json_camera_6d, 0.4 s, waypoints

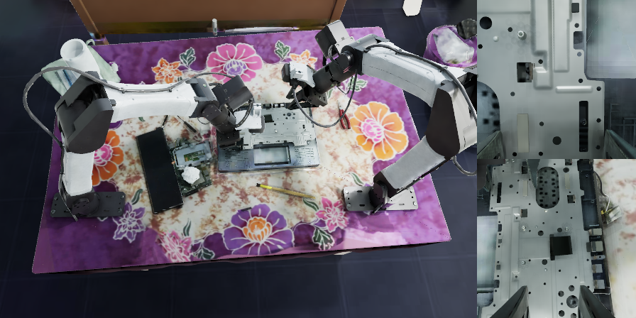R 147 -160 852, -64 36 68, -4 -90 44, 33. L 0 -63 903, 36 34 87, 7 92 -39, 65. Camera 853, -1 -38 -92
{"right": {"position": [0.147, -0.160, 0.852], "rotation": [-0.770, -0.253, -0.585, -0.039, -0.898, 0.439], "gripper": 0.033}, "left": {"position": [0.000, -0.063, 0.903], "rotation": [0.929, -0.204, -0.310, 0.071, 0.918, -0.390], "gripper": 0.065}}

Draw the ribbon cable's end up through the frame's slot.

{"right": {"position": [0.146, -0.167, 0.842], "rotation": [-0.756, -0.211, -0.620, -0.074, -0.913, 0.402], "gripper": 0.034}, "left": {"position": [0.001, -0.063, 0.903], "rotation": [0.928, -0.204, -0.311, 0.071, 0.918, -0.390], "gripper": 0.024}}
